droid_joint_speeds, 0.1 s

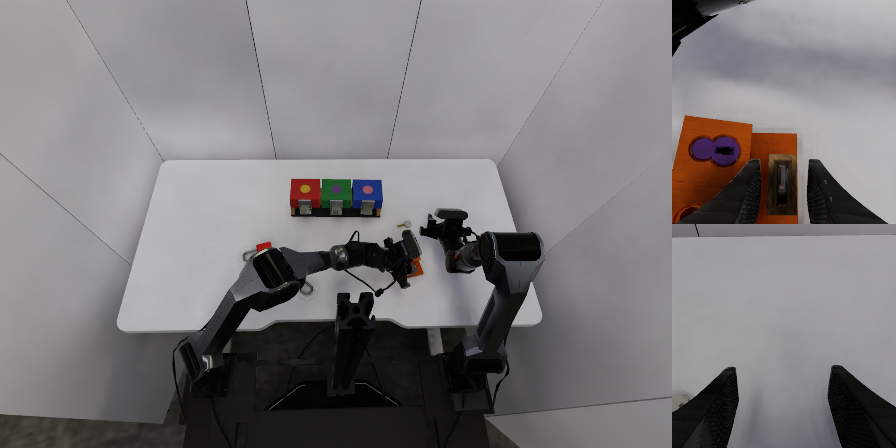R joints -4 114 -32 2 -49 -2, 424 -312 67, 88 -1 -48, -1 -100 0, 52. L joints -59 129 -89 -43 14 56, 266 -205 69, 16 -68 -72, -97 -24 0, 26. Camera -140 27 1003, 50 -2 -86, -1 -100 2

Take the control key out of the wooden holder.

[0.00, 0.00, 0.00, 0.00, 0.00, 0.00, 0.48, 0.00, -0.02, 0.01, -0.01, 0.00, 0.01, 0.74]
